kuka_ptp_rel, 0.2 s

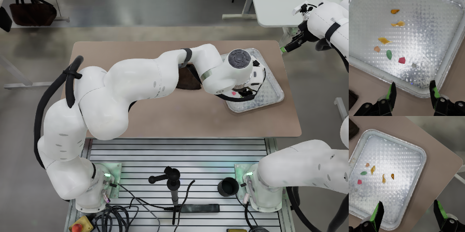R joints 20 -20 -33 -131 13 127 -60, 514 -486 233, 32 29 -90, 67 -74 0, 87. L joints -54 29 -11 -91 16 137 -24, 353 -276 109, 23 -25 -94, -73 -69 0, 60. Camera -164 10 971, 42 1 -91, 0 -100 -1

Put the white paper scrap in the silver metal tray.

END
